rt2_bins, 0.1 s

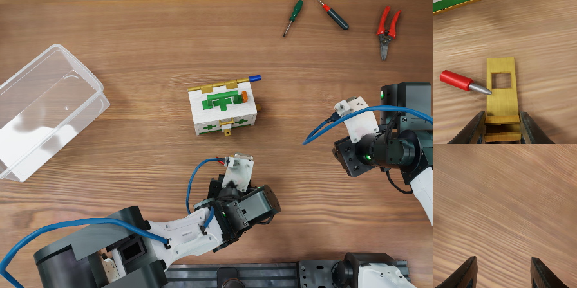R 252 -240 150, 31 9 -95, 42 -91 5, 40. L 226 -16 16, 67 -10 -73, -19 -98 -4, 25. Camera 62 27 786, 31 0 -95, -2 -100 0

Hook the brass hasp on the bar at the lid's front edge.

0 127 135 129 130 116 135 145 129 129 133 127 129 129 207
